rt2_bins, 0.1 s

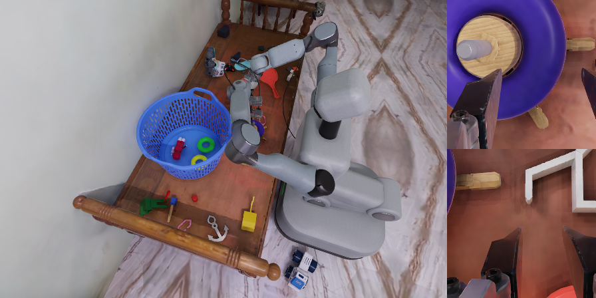R 428 -286 84, 17 45 -88, 93 -36 0, 25. L 329 -136 141, -24 -12 -96, -18 98 -8, 47. Camera 241 638 1180, 16 -49 -86, -95 -31 0

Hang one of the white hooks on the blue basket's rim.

0 127 130 129 129 128 126 196 128 128 128 128 128 128 134
